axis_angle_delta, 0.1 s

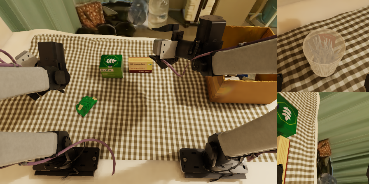R 358 -49 191, 52 83 -22, 48 -6 87, 88. L 258 382 109, 34 79 -50, 91 -42 -4, 89. Camera -70 -3 548, 53 2 -85, 2 -100 -1

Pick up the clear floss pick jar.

right position: 0.0 0.0 0.0; rotation: -0.58 -0.67 0.46 0.1; gripper: 8.9
left position: 2.2 1.9 -0.3; rotation: 0.70 -0.66 -0.29 6.9
